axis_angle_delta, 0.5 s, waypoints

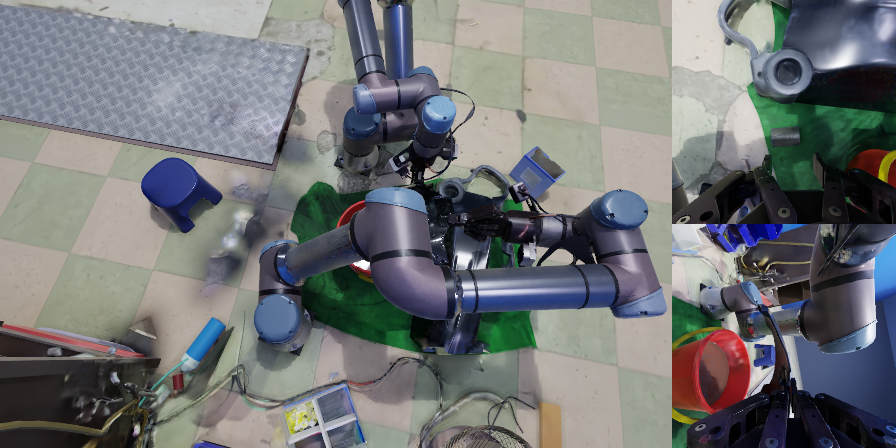R 318 15 380, -97 -17 -17, -19 15 97, 4. L 213 222 150, 1 -3 -100, 24 -97 4, 55. Camera 171 -354 1132, -13 33 -94, 93 35 0

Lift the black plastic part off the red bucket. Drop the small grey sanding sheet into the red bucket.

right position: 4.7 -3.2 3.1; rotation: 0.02 -0.74 -0.67 20.3; gripper: 0.0
left position: 0.6 0.5 -9.0; rotation: 0.40 0.18 0.90 4.5; gripper: 8.8
